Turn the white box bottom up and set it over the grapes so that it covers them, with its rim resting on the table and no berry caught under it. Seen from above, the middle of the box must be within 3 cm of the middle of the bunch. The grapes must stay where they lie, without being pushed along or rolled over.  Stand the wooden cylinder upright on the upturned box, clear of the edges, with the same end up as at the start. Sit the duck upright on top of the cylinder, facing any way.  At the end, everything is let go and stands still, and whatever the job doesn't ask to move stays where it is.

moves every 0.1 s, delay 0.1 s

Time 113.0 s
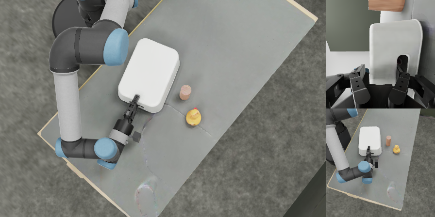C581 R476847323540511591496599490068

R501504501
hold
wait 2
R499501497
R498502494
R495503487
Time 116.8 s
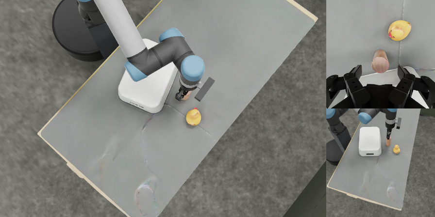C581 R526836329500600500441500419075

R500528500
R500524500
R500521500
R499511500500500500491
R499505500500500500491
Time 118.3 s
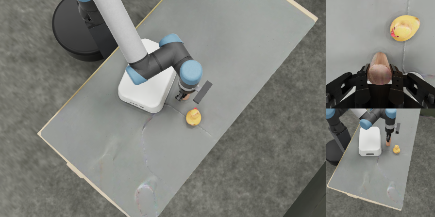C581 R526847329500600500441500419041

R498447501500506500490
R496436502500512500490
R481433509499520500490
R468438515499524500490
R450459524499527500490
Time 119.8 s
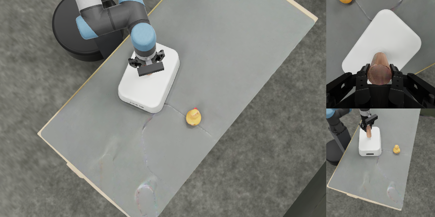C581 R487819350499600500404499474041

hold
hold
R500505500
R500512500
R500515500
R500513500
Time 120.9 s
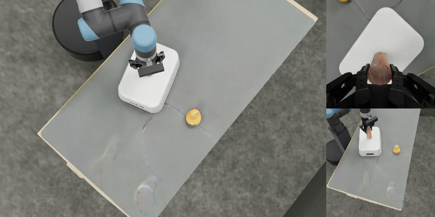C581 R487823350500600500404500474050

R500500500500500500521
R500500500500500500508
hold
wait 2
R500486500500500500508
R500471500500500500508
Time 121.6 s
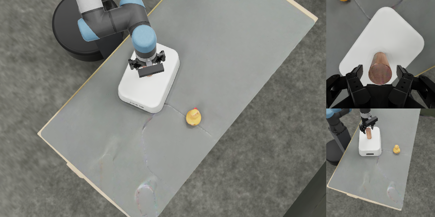C581 R487823350500600500404500474071

R511463490500502500513
R521466480500503500507
R538490465500507500506
R545511458500510500500
R552528453500513500500
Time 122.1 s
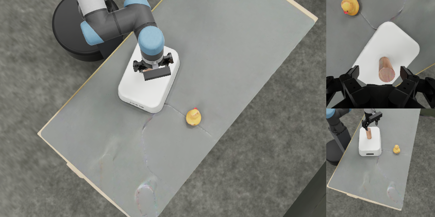C581 R498813339499600501402500481085

R552528452500514499500
R552528453500515499500
R552528452500515500500
R551529454500514500500
R550530455500513500500
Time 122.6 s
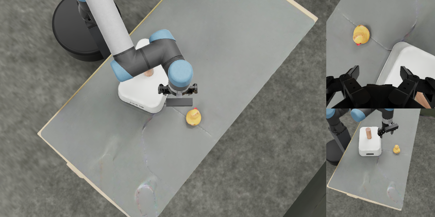C581 R518824320500600500400500501085

R542533462500511500500
R537535467500509500500
R524538479500506500500
R517539486500504500500
R507526495
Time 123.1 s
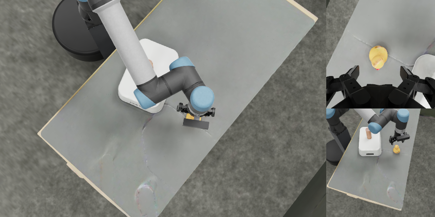C581 R535841304500600500401500516085

R503512498
hold
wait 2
R500513500
R499525500
R499536501
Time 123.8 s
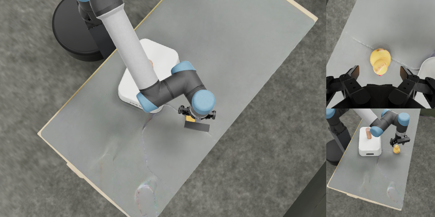C581 R535847303500600500401500517085

R499537501
R499534501
R499531501
R499524501
R499521501
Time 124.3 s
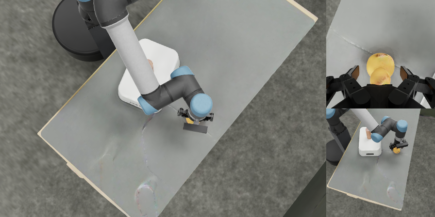C581 R535861304500600500401500517085

R499512501
R499507501
R499502501500500500489
R499501501500500500489
R499500500500500500460
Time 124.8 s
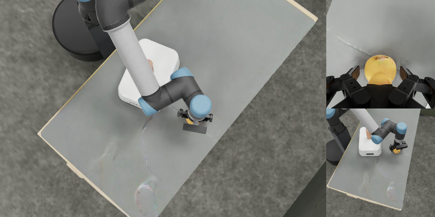C581 R535864304500600500401500517074

R500499500500500500460
R500499499500500500460
R500499499500500500460
R500499500500500500460
R500500500500500500460
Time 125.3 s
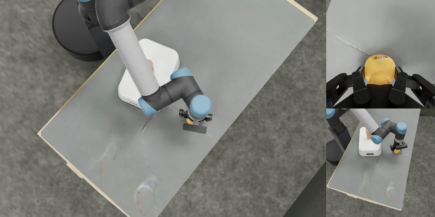C581 R535864304500600500401500517055

hold
R498486502
R496472504
R486453513
R478445519
R468441529
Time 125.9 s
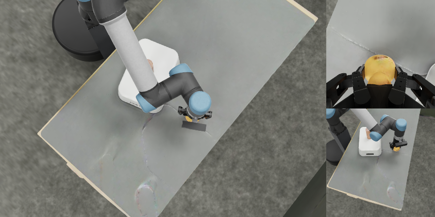C581 R532854307500600501401500517055

R464442532
R460444536
R460444536
R460445537
R460446537
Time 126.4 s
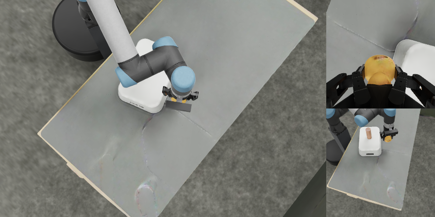C581 R515828323500600501401500517055

R460449537
R460452537
R461462536
R462469535
R465483532
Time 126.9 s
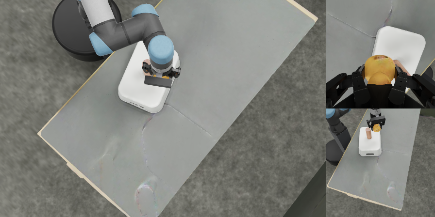C581 R499810338500600501401500517055

R468492530
R475504523
R481509517
R490508508
R496503504
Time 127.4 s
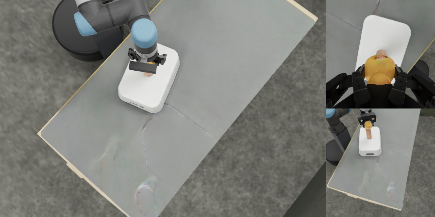C581 R487810350500600501401500517055

hold
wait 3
R499505500
R499512500
R499514500
R500512500
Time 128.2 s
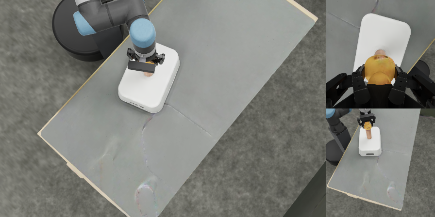C581 R487813350500600500401500517055

R500506500
R500504500
R500501500500500500531
R500501500500500500531
R500500500500500500531
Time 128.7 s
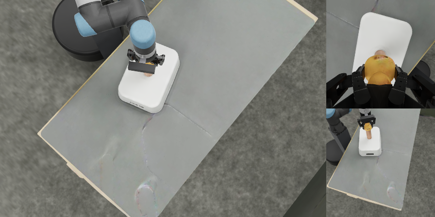C581 R487814350500600500401500517059

R500500500500500500521
R500500500500500500509
hold
hold
R500490500
R500480500
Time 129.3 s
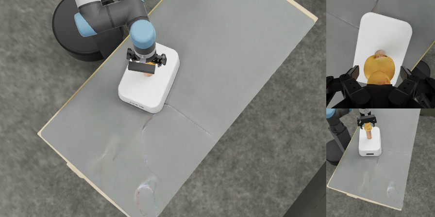C581 R487814350500600500401500517085

R500464499
R500457499
R500452499
R500453500
R500457500
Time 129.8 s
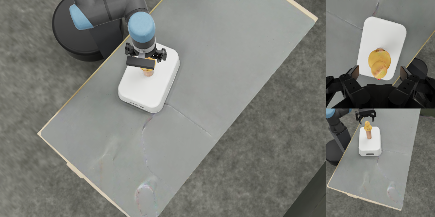C581 R487798350500600500401500517085

R500461500
R500476499
R500488499
hold
hold
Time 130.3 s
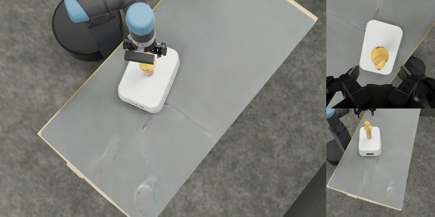C581 R487787350500600500401500517085

hold
hold
hold
hold
hold
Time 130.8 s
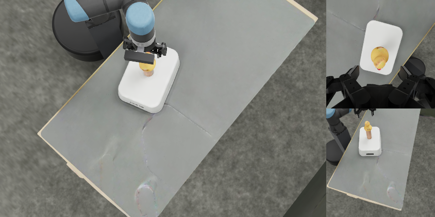C581 R487787350500600500401500517085

hold
hold
hold
hold
hold
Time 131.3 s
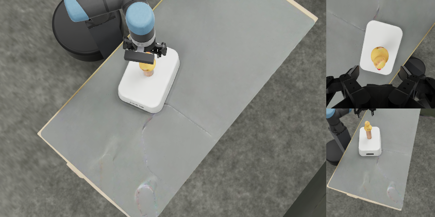C581 R487787350500600500401500517085

done
